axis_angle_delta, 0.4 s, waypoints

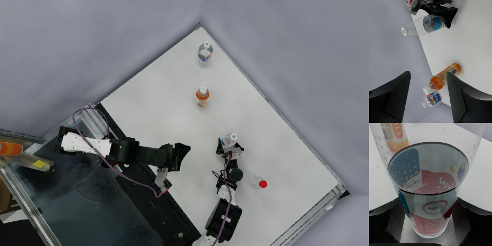R 468 -6 56, 55 84 -1, 84 -55 -2, 64. L 254 75 311, 54 -56 -63, -56 32 -76, 55. Camera 223 27 1247, 11 14 -98, 77 -63 0

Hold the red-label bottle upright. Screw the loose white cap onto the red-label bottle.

right position: -0.3 -0.5 -0.3; rotation: -0.86 0.51 -0.02 0.2; gripper: 9.2
left position: 0.0 0.0 0.0; rotation: -0.76 -0.65 0.00 0.1; gripper: 5.5
